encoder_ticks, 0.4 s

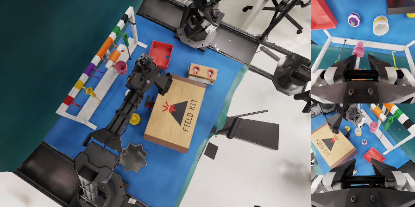R joints 42 -49 43 136 -81 -108, 3 -254 281, 36 61 -71, 87 -50 1, 46. L joints 0 28 -19 27 75 80, 120 -33 170, 52 -7 -85, -8 99 -13, 33. Camera -118 201 891, 12 -22 -97, -87 -49 0
2525,1495,2534,3591,1124,814,46,2044,2362,1835,2355,2901,2960,33

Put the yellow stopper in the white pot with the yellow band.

2525,1495,2534,3591,1124,814,47,2100,2230,2040,2158,2823,2930,39
